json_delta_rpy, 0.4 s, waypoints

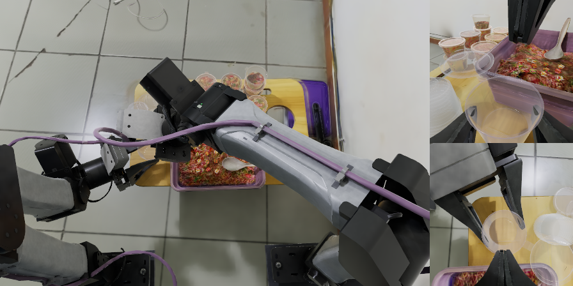R 248 101 141, 5 52 -85, 100 -5 3, 0. L 249 130 75, 40 -91 -15, -92 -40 1, 45. Camera 60 1 727, 30 -3 -95, -4 -100 2

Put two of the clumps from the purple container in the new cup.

{"right": {"position": {"x": 1.4, "y": 18.6, "z": -5.4}, "rotation": {"roll": 2.1, "pitch": 1.0, "yaw": 0.9}}, "left": {"position": {"x": -0.2, "y": -0.1, "z": 0.0}, "rotation": {"roll": -0.1, "pitch": 0.0, "yaw": -0.1}, "grip": 0.48}}
